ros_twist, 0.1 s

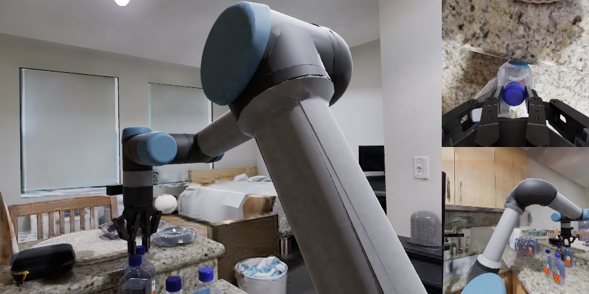R 680 121 183, 0 1 -100, 24 -97 0, 29. Camera -67 396 422, 81 -59 1, -59 -81 -3

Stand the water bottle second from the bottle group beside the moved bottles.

twist: {linear: {x: 0.001, y: -0.002, z: 0.065}, angular: {x: 0.00, y: 0.00, z: 0.00}}
gripper: {position: 0.030}
